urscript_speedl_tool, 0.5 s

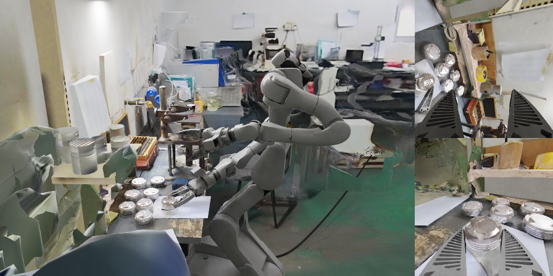R -171 931 1633, -83 35 -43, -46 0 89, 79. L -104 612 1567, -86 35 37, -32 -94 16, 119. Camera 974, 0 34 94, 100 0 0

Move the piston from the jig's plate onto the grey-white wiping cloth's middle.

speedl(in_tool([-0.024, -0.004, 0.013, 0.00, 0.00, 0.00]), a=5) # right
rq_move(175) # right
speedl(in_tool([0.000, 0.000, 0.000, 0.00, 0.00, 0.00]), a=5) # left
rq_move(1) # left
